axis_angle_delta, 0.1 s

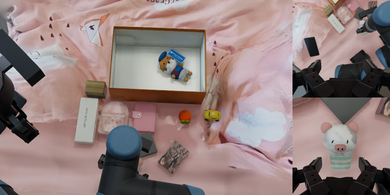R 192 -17 50, -16 6 -99, -34 -94 0, 74. L 242 157 462, 0 0 -100, -65 -76 0, 85. Camera 83 -93 1071, 33 3 -94, 8 -100 0

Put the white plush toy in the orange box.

right position: -0.5 0.2 -2.5; rotation: 0.48 0.25 -0.84 0.1; gripper: 7.0
left position: 0.0 0.0 0.0
